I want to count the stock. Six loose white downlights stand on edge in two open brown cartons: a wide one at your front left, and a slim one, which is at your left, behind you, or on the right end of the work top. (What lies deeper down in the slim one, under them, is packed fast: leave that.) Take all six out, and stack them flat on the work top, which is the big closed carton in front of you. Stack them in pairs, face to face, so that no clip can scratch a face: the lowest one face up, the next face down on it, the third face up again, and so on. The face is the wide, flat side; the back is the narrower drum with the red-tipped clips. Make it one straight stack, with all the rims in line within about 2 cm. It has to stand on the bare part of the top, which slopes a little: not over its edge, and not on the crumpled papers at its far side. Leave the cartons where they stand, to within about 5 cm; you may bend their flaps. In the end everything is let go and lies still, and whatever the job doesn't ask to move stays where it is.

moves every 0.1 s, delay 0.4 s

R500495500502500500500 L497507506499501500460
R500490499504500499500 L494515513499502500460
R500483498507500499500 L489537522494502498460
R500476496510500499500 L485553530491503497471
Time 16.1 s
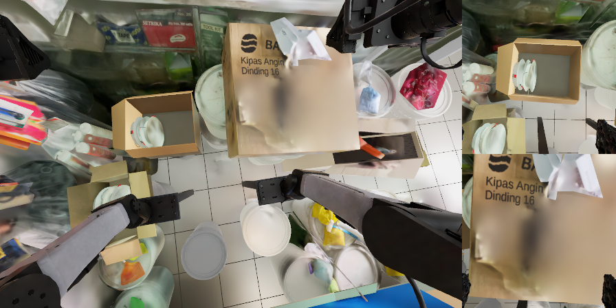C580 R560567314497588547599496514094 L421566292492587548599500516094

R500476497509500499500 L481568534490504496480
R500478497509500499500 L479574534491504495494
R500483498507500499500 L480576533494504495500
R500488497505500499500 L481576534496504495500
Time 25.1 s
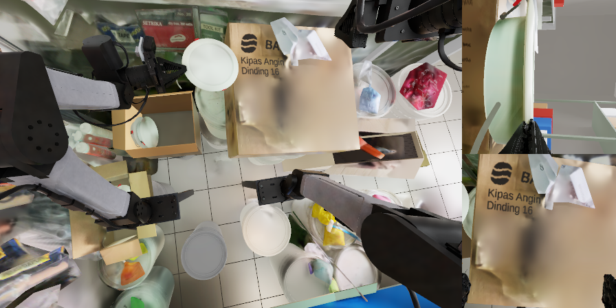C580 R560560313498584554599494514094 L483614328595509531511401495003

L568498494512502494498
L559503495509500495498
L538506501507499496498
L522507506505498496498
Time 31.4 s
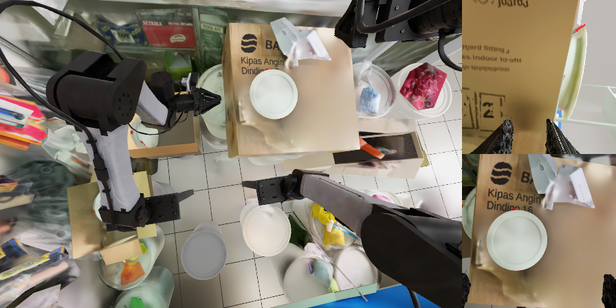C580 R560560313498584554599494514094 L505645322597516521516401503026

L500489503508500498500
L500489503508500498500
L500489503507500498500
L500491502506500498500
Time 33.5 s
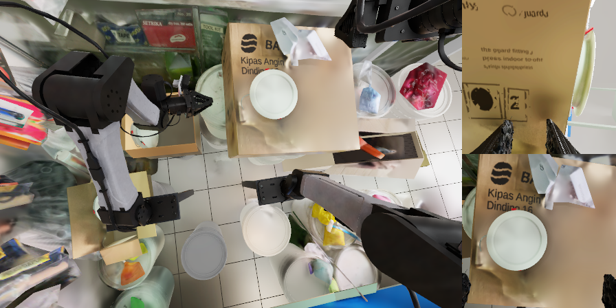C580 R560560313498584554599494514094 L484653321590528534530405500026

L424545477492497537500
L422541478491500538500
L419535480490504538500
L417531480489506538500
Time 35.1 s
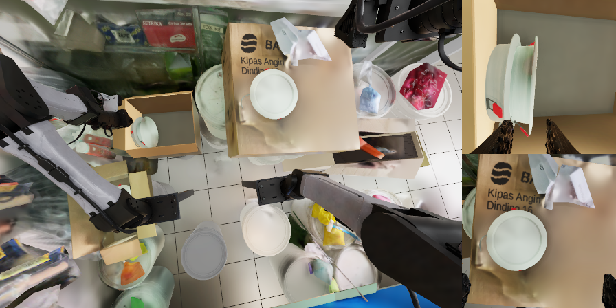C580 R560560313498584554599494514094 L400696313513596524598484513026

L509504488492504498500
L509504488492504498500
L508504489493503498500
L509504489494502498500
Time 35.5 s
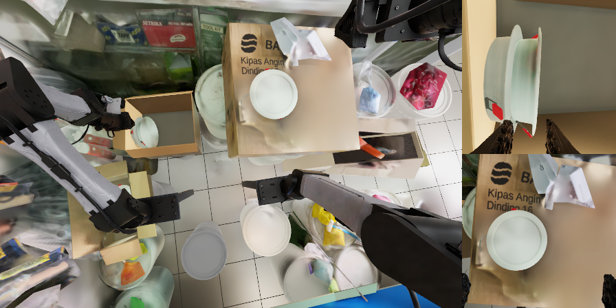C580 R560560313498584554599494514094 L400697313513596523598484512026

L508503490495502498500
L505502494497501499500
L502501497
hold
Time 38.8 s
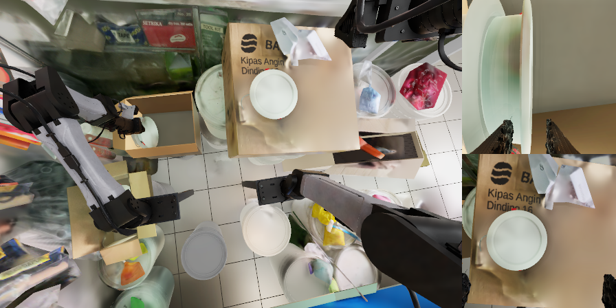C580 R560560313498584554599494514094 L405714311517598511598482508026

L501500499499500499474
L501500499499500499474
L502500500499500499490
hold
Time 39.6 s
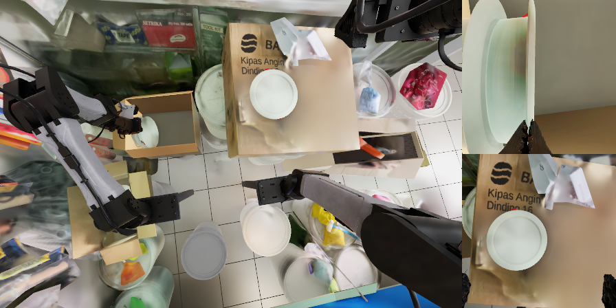C580 R560560313498584554599494514094 L405714311517598511598482508003

L499429490496501497498
L494409499
L489400519511506502498
L488401530520510505498
L503409535531519508498
L516416538539526510498
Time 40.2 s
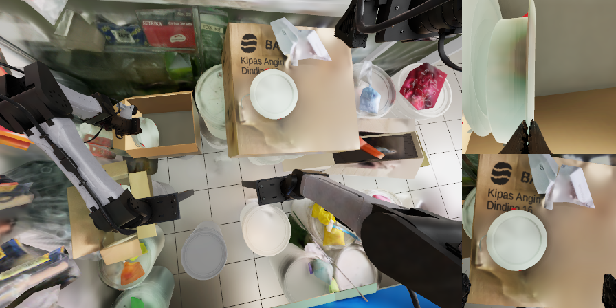C580 R560560313498584554599494514094 L405697310519598509598480507003

L534422538546532513498
L545422546552536516498
L555416549557539518498
L558410551560540520498
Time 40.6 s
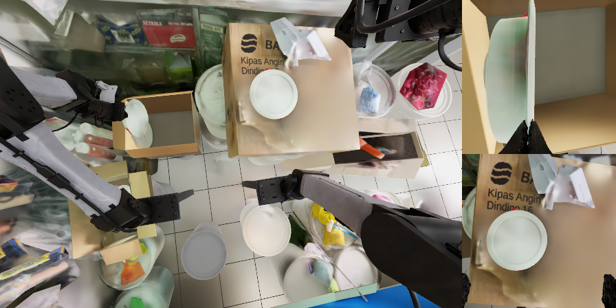C580 R560560313498584554599494514094 L405675316516595526599486492003

L559403547563540520498
L560398542564539520498
L562395533565539520498
L564393526566539520498
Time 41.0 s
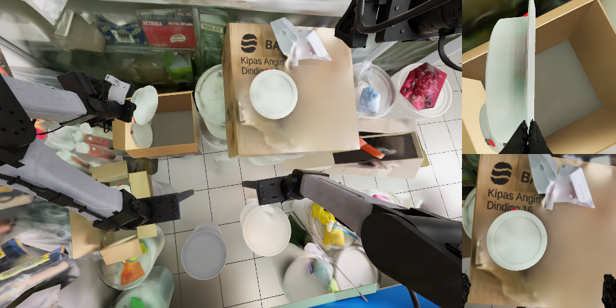C580 R560560313498584554599494514094 L427659322524578558587509452003

L566394517565540520498
L568396509565540521498
L573403501564540520498
L576412493562540519498
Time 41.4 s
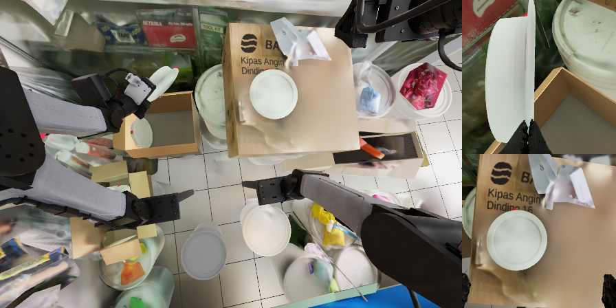C580 R560560313498584554599494514094 L447641328542550575561546435003

L580425487558540517498
L582437484554540515498
L583448485551538513498
L583459485548536511498
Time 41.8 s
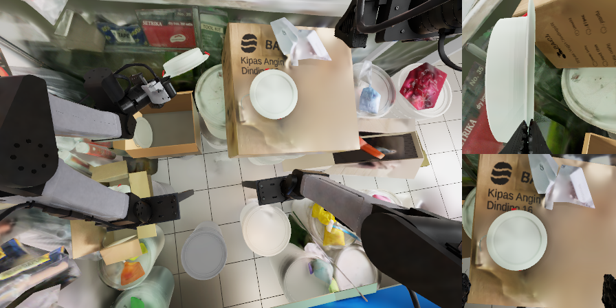C580 R560560313498584554599494514094 L470624328568524569526580447003

L583472482545533508498
L582480481543531506498
L574490483538525503498
L565497486533521501498
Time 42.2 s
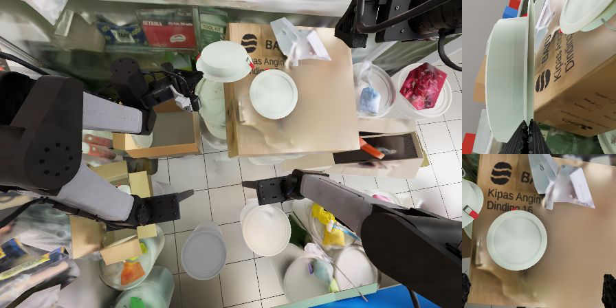C580 R560560313498584554599494514094 L498615323590511542499597476003

L543506493523513500498
L526511499515508499498
L509510504510503499498
L502506507507500498498
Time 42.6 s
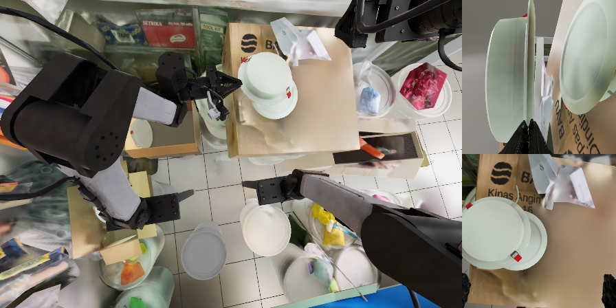C580 R560560313498584554599494514094 L521618317598509518491600501003

L500494507508499497498
L500485508510499496498
L500479508511499496498
L499478509511499496498
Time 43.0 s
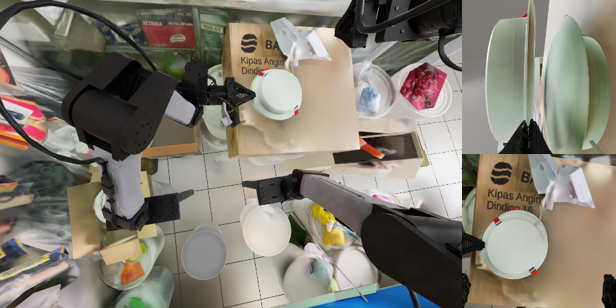C580 R560560313498584554599494514094 L528629315599513510487599503003

L499479508510499496498
L499479508510499496498
L500480507509500496498
L500482506508500496498
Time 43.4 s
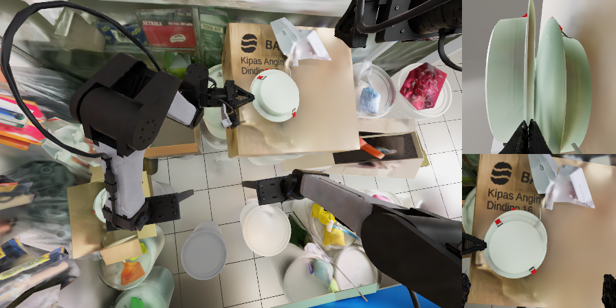C580 R560560313498584554599494514094 L528630315599513510487599504003

L499485504506500497498
L498490502503500498498
L498494501
L498495501
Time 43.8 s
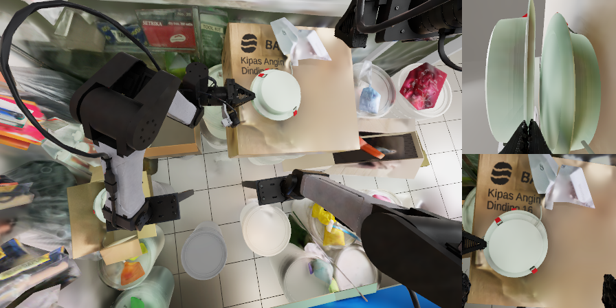C580 R560560313498584554599494514094 L529627317599510511489599510003

L499496500
L500496500
L500497500
L500497500
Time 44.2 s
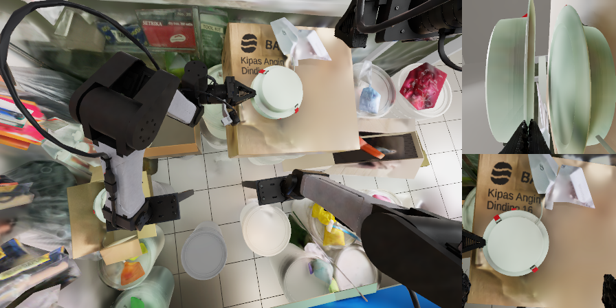C580 R560560313498584554599494514094 L528626317599508511490599512003

hold
hold
hold
hold
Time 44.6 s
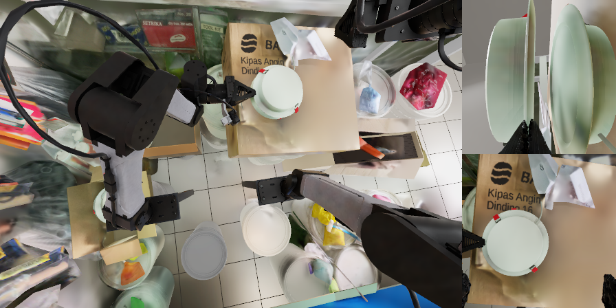C580 R560560313498584554599494514094 L528625317599508511491599512003

hold
L500503501
L500504502
L501507504
L501510506499499501498
L501514507
L500520506496499502498
L500525505495499502498
L499530503494499503498
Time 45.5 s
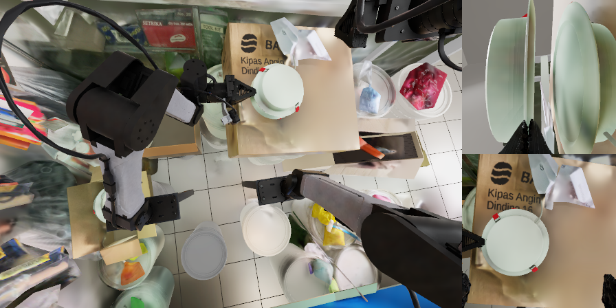C580 R560560313498584554599494514094 L528624318599507511491599514003

L499531501493499503498
L499528500494499503498
L499524500495499502498
L499524500495499502498
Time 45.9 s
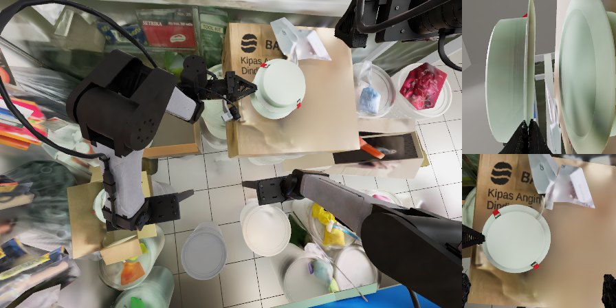C580 R560560313498584554599494514094 L529624320599507511492599515003

L499524500495499502498
L500523500495499502498
L500519500496499502498
L500510501
L500502502
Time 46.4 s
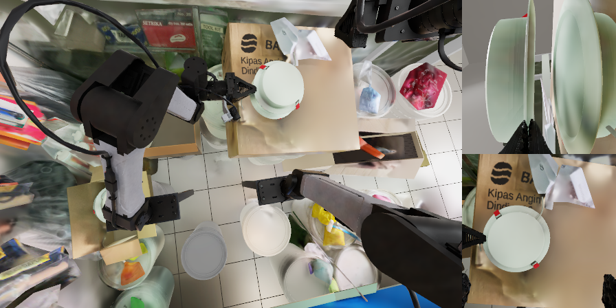C580 R560560313498584554599494514094 L528626319599507511491599514003

L500500502
hold
hold
hold
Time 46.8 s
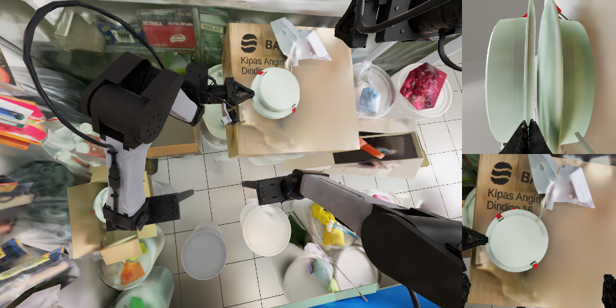C580 R560560313498584554599494514094 L528630319599509511489599510003

hold
hold
hold
hold
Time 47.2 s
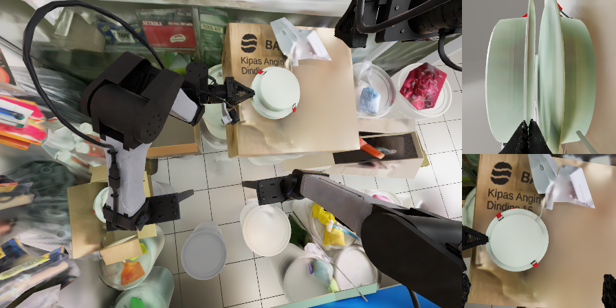C580 R560560313498584554599494514094 L528630319599509512489599510003

L500501500499500500514
L500501500499500500508
L499501500499500500505
hold
L472500494496502501500
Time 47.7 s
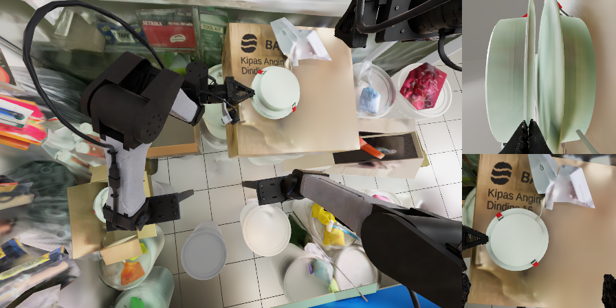C580 R560560313498584554599494514094 L528630320599509512489599510009

L445500488493503501500
L425508492479495503500
L422510496469488504500
L433519499458481504500
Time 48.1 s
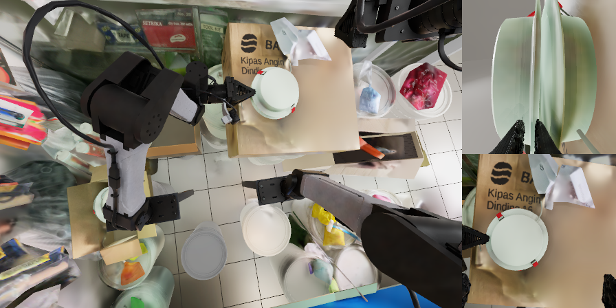C580 R560560313498584554599494514094 L525631320599510513489599509010

L440532498448476504500
L440546498441471504500
L437553499438466504500
L433555497438463504500
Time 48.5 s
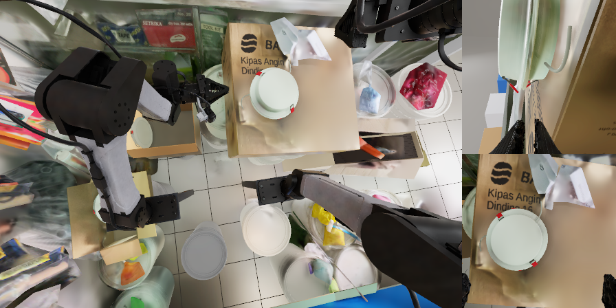C580 R560560313498584554599494514094 L499634324595517528488598483010

L432557493438460504500
L431555489440458504500
L431551488442457504500
L430547486444455504500
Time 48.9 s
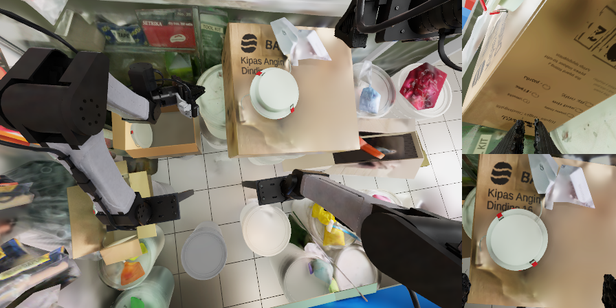C580 R560560313498584554599494514094 L481646328583536543497579439010

L428546481445454504500
L428547473445452504500
L428549466445451505500
L429551458446449506500
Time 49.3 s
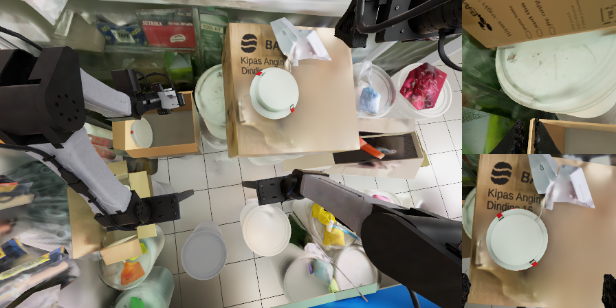C580 R560560313498584554599494514094 L455661331556566551534538414010

L430548453447448507500
L431544449450446508500
L432539447452444509500
L440538448457447510500
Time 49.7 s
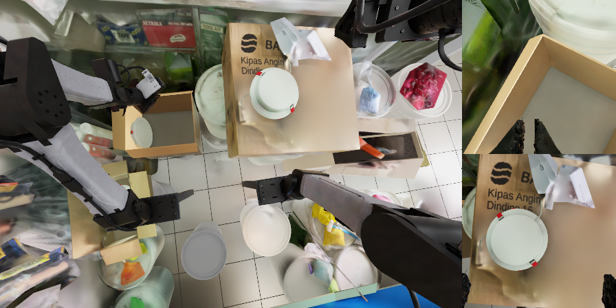C580 R560560313498584554599494514094 L429672332527587540573509432010

L448537451461451510500
L466540457468464507500
L480542462473475503500
L496539462478486499500
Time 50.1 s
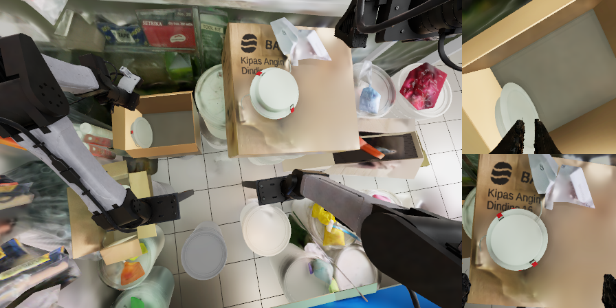C580 R560560313498584554599494514094 L408681329504598520596502473010

L504535463481493497500
L509522465484497496500
L509511471486499497500
L508503474488499497500
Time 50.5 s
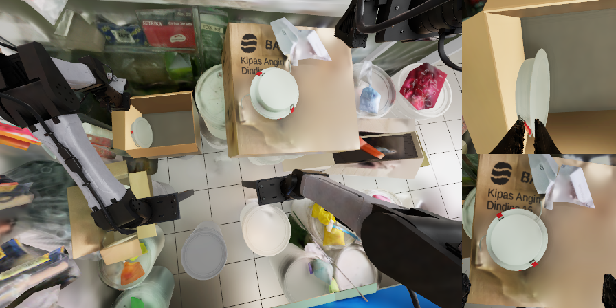C580 R560560313498584554599494514094 L396694327494600503600506503010

L507501476489500497500
L508502475489500497500
L509503474489500497500
L508503476490500497500
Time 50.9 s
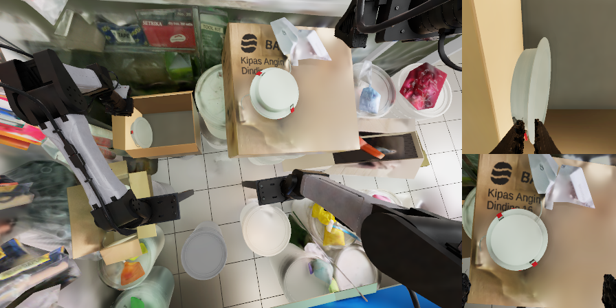C580 R560560313498584554599494514094 L396699325494600498600506506010

L508503479491500497500
L507503483493501497500
L506502487495501498500
L504501492497500499500
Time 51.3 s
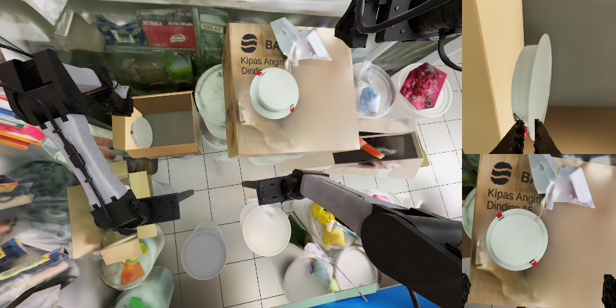C580 R560560313498584554599494514094 L397699322495600494600506506010

L502500496
L502500497
L501501498
hold
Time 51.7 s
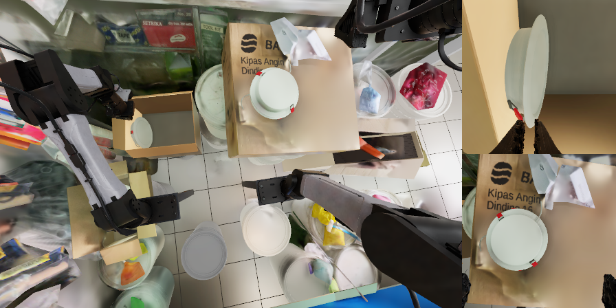C580 R560560313498584554599494514094 L398699319496599490600504506010

hold
hold
hold
hold
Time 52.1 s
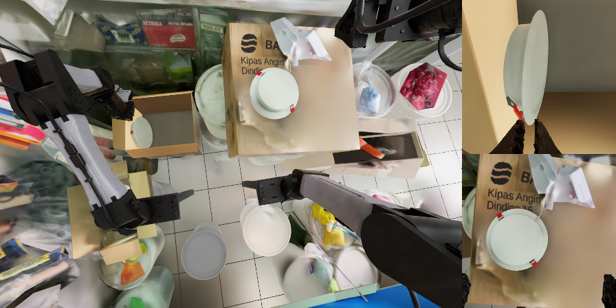C580 R560560313498584554599494514094 L398699319497599489600504506010

hold
L499502501500500500514
L499506500500500500514
L497512499499499499508
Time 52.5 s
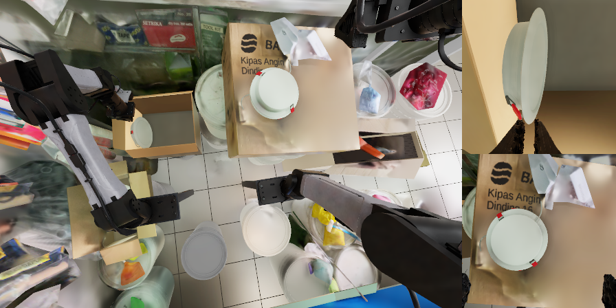C580 R560560313498584554599494514094 L398699318497599488600504506010

L496518498
L494520500
L493518503500499500500
L492516507
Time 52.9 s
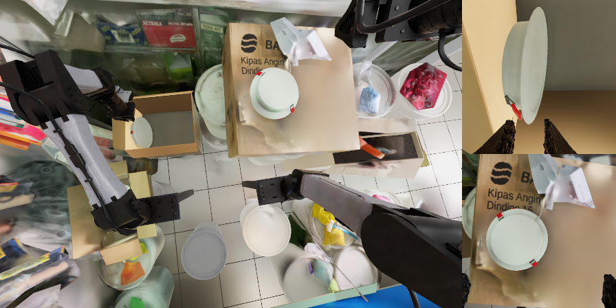C580 R560560313498584554599494514094 L399701317497599487600504506023

L492515510502499501500
L493515507
L494516507501499500500
L494514506
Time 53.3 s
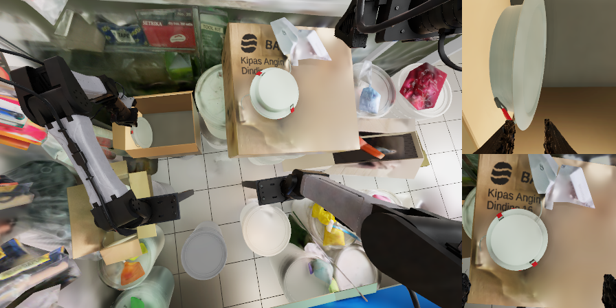C580 R560560313498584554599494514094 L398708314499599484600502507023

L494513507
L495513506
L496513506503500501500
L496512506504500501500
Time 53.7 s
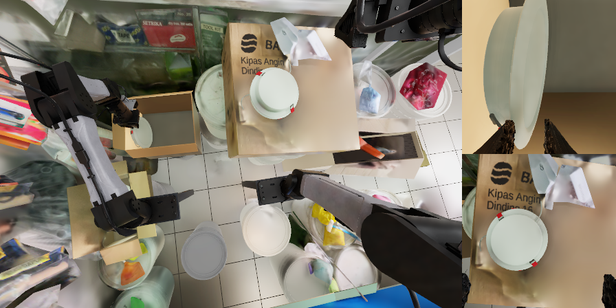C580 R560560313498584554599494514094 L398712314500598481600502507023

L496512506504500501500
L496512506504500501500
L496512506504500501500
L496512506504500501500
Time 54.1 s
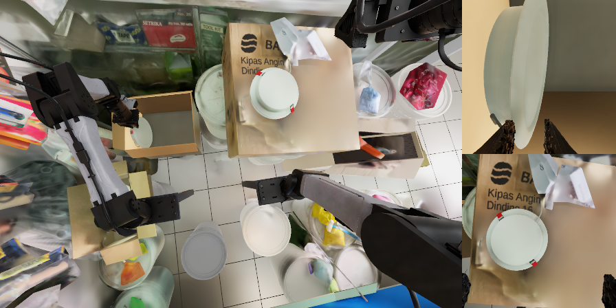C580 R560560313498584554599494514094 L398712314500598481600502507023

L496512506504500501500
L496512506504500501500
L496512506504500501500
L496512506504500501500
L496512506504500501500
L496512506504500501500
L497502506504500501500
L499492506504500501500
L495491506505499501500
L492490508505499502500
L491490511505499501500
L491491512505499501500
L491491512505499501500
L491491512505499501500
L492491512505499501500
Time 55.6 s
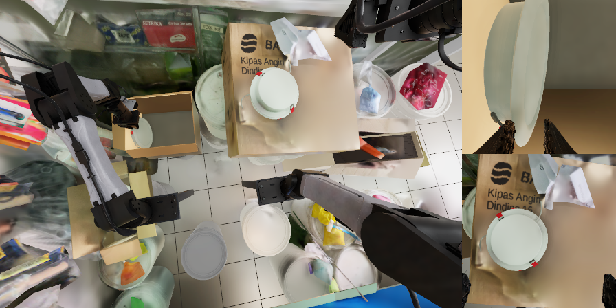C580 R560560313498584554599494514094 L398712313500598481600502507023

L494491513505500501500
L495491514505500501500
L495491513505500501500
L495491512505500502500
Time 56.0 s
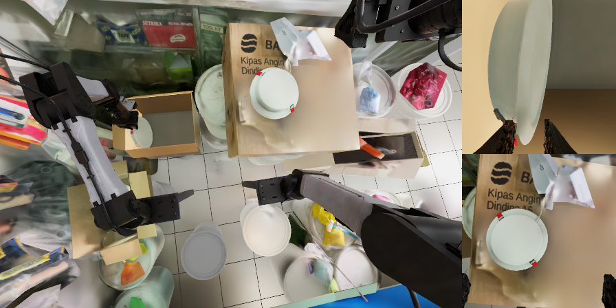C580 R560560313498584554599494514094 L397712312500598481600502509023

L496492511504500501500
L498495507
L500499503
hold
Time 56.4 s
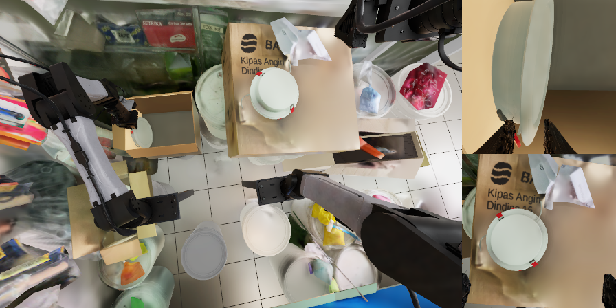C580 R560560313498584554599494514094 L396711313499598483600503509023

hold
L501503500
L501506500
L501511499
